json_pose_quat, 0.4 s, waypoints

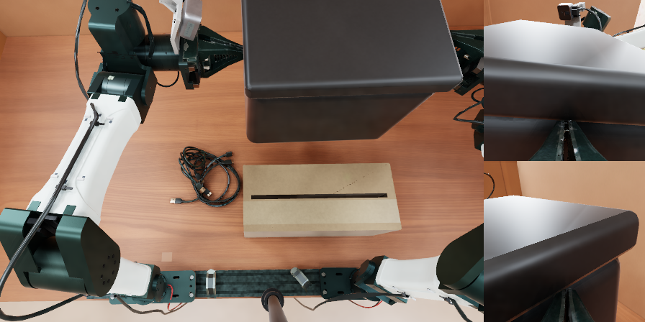R 399 -292 390, 59 81 4, 81 -58 -7, 0. L 375 31 392, -2 -100 0, -100 2 6, 0. Camera 57 25 785, 32 1 -95, -2 -100 -2
{"right": {"position": [0.399, -0.292, 0.390], "rotation": [0.351, -0.628, -0.292, -0.631], "gripper": 0.000}, "left": {"position": [0.375, 0.031, 0.392], "rotation": [0.519, 0.513, -0.490, 0.478], "gripper": 0.000}}

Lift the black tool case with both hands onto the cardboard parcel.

{"right": {"position": [0.374, -0.272, 0.426], "rotation": [0.332, -0.608, -0.326, -0.643]}, "left": {"position": [0.344, 0.031, 0.438], "rotation": [0.491, 0.470, -0.524, 0.513]}}
